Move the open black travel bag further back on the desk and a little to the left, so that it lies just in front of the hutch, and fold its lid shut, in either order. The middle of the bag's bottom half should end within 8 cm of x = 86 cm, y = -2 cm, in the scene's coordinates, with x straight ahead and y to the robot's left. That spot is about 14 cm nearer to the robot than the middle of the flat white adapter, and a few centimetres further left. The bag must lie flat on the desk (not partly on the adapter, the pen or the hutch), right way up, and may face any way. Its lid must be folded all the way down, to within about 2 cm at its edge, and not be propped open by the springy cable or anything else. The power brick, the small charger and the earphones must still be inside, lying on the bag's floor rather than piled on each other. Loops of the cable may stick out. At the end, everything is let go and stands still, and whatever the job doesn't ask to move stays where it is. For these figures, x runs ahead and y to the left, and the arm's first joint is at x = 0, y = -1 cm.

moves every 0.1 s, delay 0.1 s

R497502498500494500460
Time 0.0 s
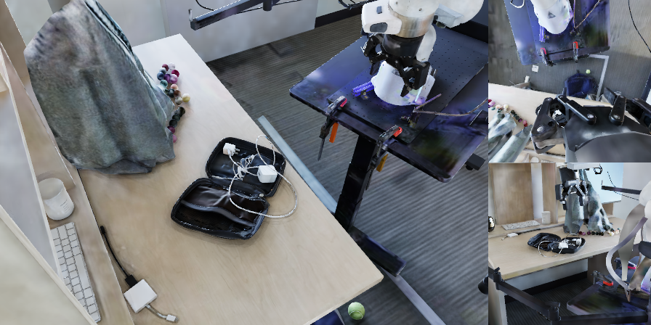C549 R582644436509598516561507421088e638543523

R494504495499488500460
R488508490499481500460
R483510486499475501460
R478514482500472501466
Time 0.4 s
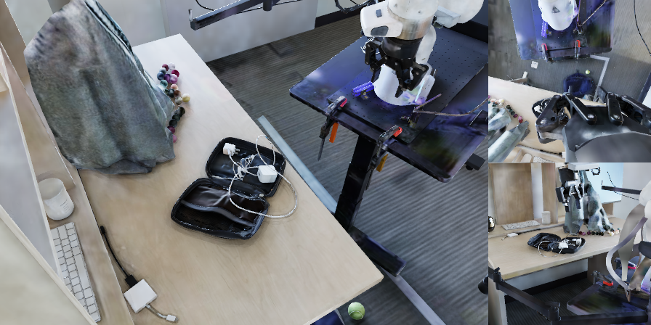C549 R580647434506599516574506433049e636543520

R474515478500471501476
R472516475500471501486
R470517473501470501500
R469517472502470501500
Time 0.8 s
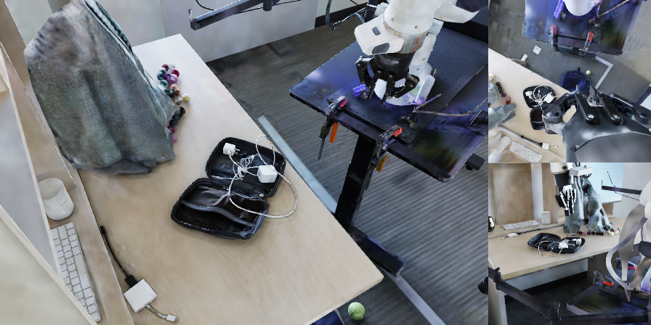C549 R574651429500599516588507453030e631542515

R469517472502470501500
R469517471503470501500
R469518471503470501500
R469518471503470500500
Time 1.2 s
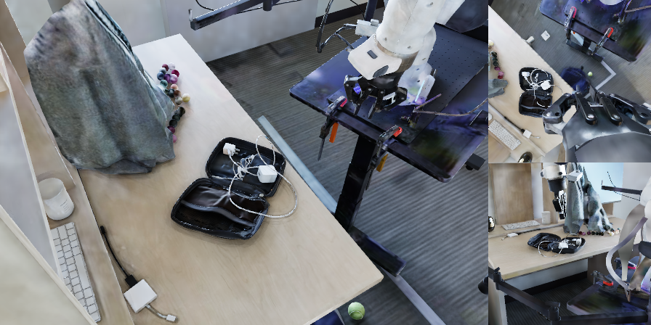C549 R566657423494598518598510481030e624541507

R469518471504470500500
R469518472504470500500
R469518472504470501500
R469519472505470501500
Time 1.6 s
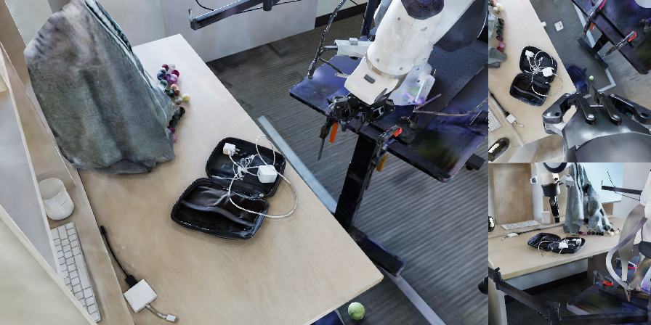C549 R558662417488598518599510510030e617542498

R469519472505471501500
R469519471506471501500
R468519471506471501500
R468520471507471501500
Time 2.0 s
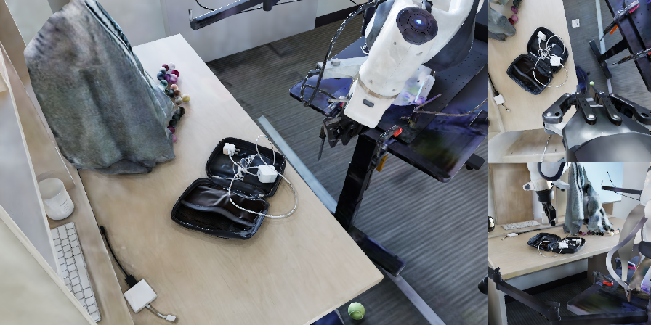C549 R551668410482596519592510538030e611544490

R468520471507471500500
R468520471507471500500
R467521471507471500500
R467521472508471501500
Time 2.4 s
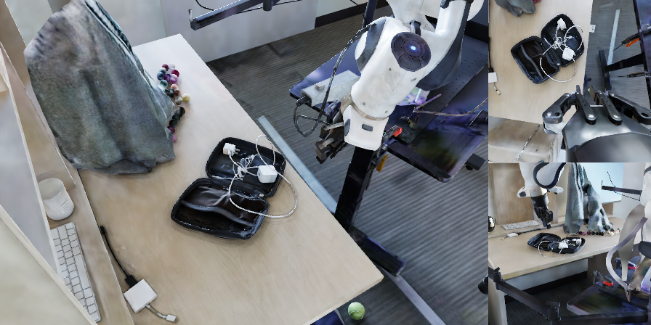C549 R544674404476595520577506563030e604548482

R467522472508471501500
R467522472509471501500
R467522472509472501500
R467522472510472501500
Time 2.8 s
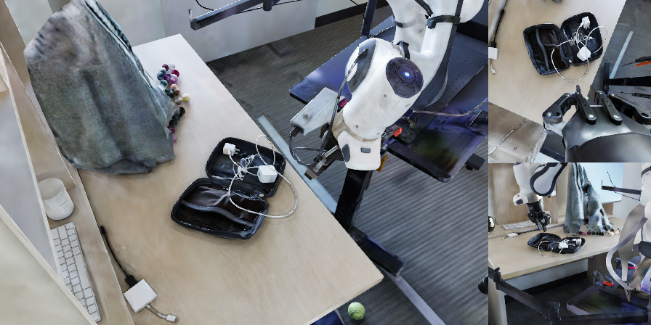C549 R536680398469593521557500582030e599553474

R467523472510472500500
R467523472510472500500
R467523473511472500500
R468523474511473500500
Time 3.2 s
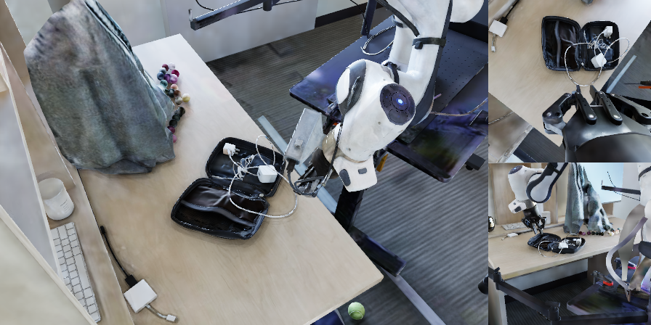C549 R529686392464591522532491594030e593559467

R470522475511473500500
R472520477512473500500
R474519479512473500500
R475517481513473500500
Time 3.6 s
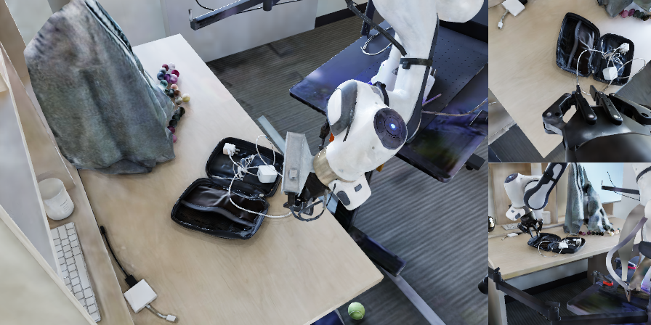C549 R522693387458588521506479598030e589565462

R477516482513474499500
R479515483514474499500
R480513485514474499500
R481512486515474499500
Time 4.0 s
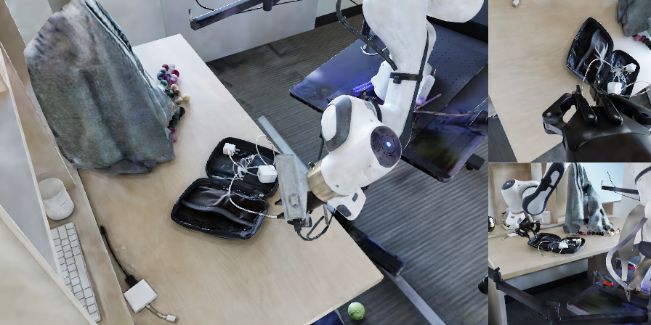C549 R517698383454586521478466591030e586571458

R483511488515475499500
R484510489515475499500
R485510490516476499500
R486509490517476499500
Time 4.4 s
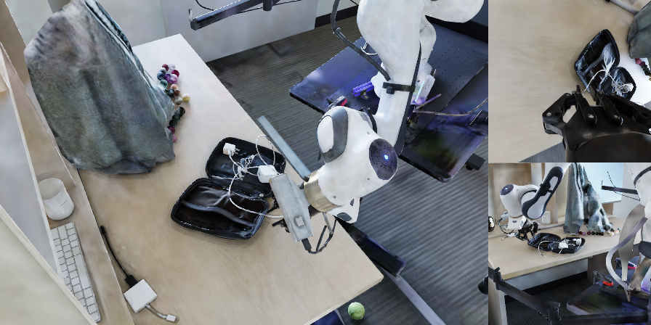C549 R514701381450584520458456580030e584575456

R488508491516477499500
R491505492513483499500
R492505493513483499500
R492504493514481499500
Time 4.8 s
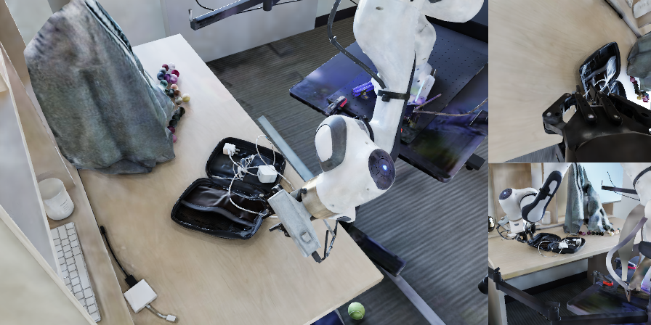C549 R512703380447583521443448563030e583578454

R492504493516478499500
R492505493517477498500
R493504495513483499500
R494502496509490500500
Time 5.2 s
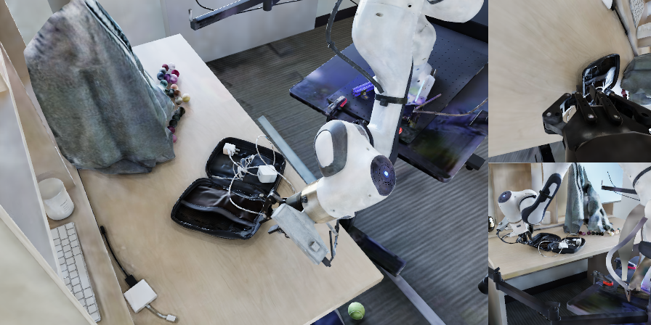C549 R511705378445581520431442543030e583580453

R495500497505495500500
R496499497504498500500
R497499497503499501500
R497499497
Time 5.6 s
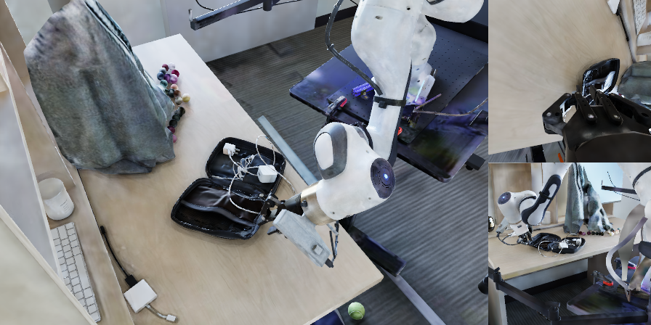C549 R510705378444580521429441538030e582581452

R498500497
R499501498
hold
hold
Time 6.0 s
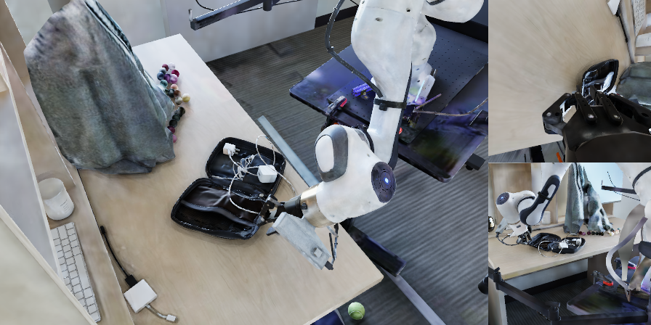C549 R510705377444580522429440537030e582582452

hold
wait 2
R495502504
R489506507
R485512509
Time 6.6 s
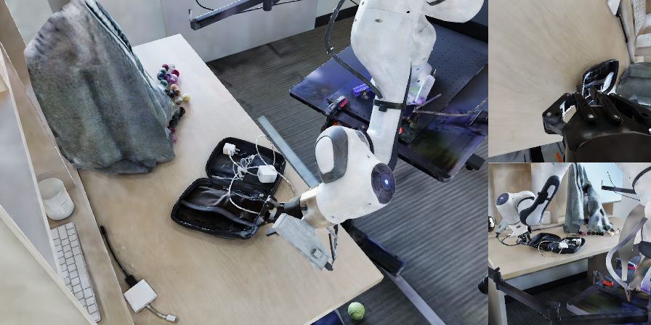C549 R509705378443579522430439537030e582582452

R482518509
R485516506
R486516503
R487514501497499499500
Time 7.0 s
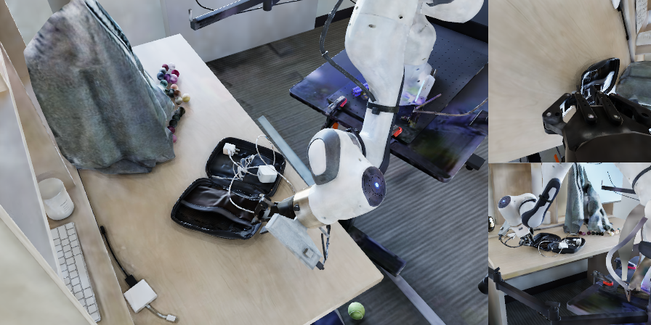C549 R506709381443578525430438536030e580584451

R488512500497498499500
R489512500497498499500
R490511500497499498500
R492510499497499498500
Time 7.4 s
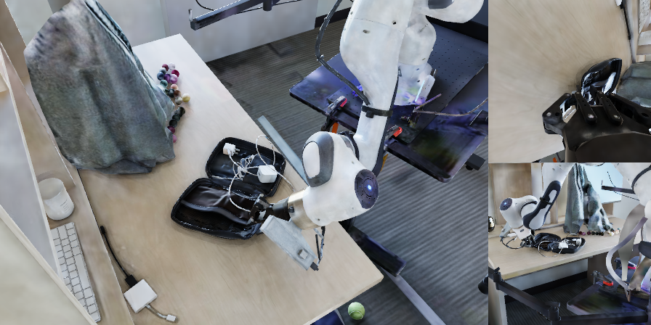C549 R503711382443578524430438536030e579586451

R493509498497499499492
R494510498497499499492
R494510498497499499486
R494509499497499499492
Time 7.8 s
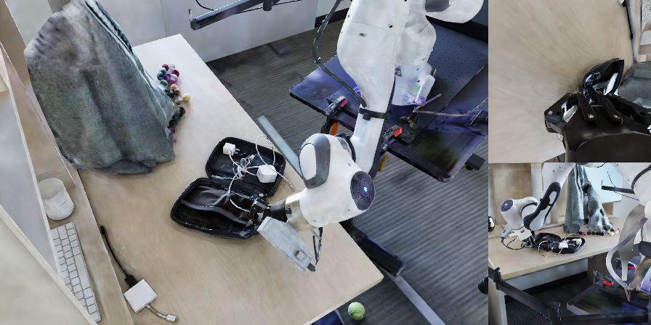C549 R502713382443579525430438536019e578588451

R495509498497499499493
R495508498497499499500
R496506498497499499486
R496505498497499499487
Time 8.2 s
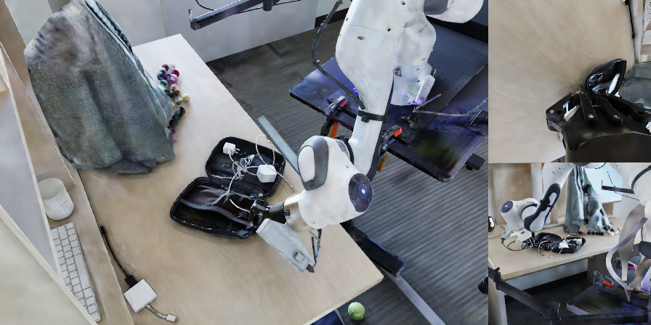C549 R502715382443579525430438536009e578589450

R496504498497499499491
R496503498497499499493
R496503498497499499493
R496503499497499499494
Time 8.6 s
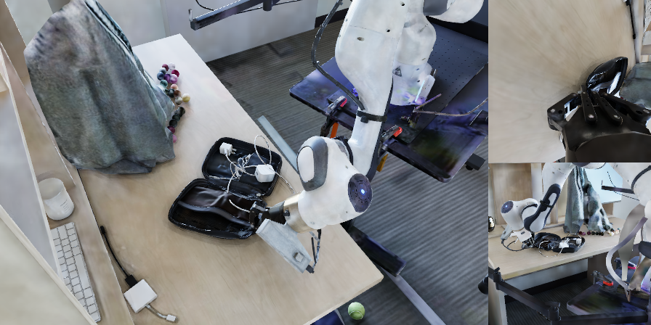C549 R502715382443579524430439536006e578589450

R497503500
R499503501
R501503502
R502503502
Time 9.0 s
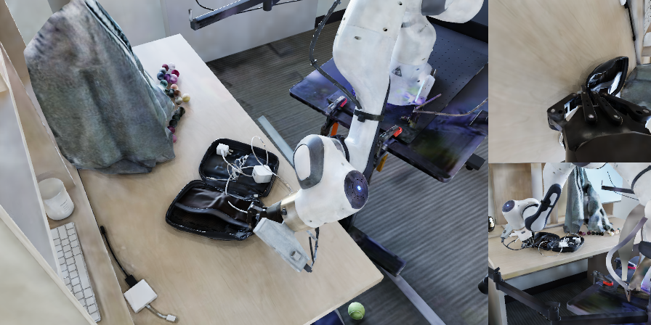C549 R500715381443580522429440537006e577589451

R502503502
R502503502
R502503502
R502503502
R502503502
R502503502
R503503502
R503503502
R500497500497500501494
R498491497494500502494
R496482490488501505494
R496474485483502507494
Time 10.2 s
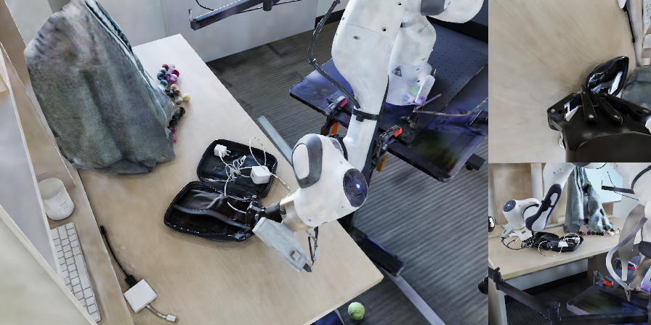C549 R499715379442580517430441539006e577588451

R497469477479502509494
R498467473477503510494
R499467467476503510494
R499467463476504510494
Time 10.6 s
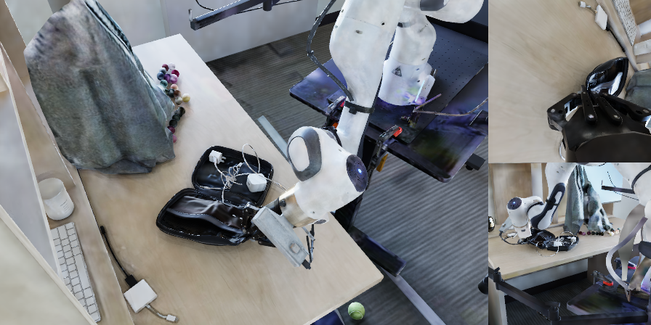C549 R496708370435576498435446553006e578586452

R499468458476504510494
R497468454476504511494
R497474463481504509494
R494475459481503509494
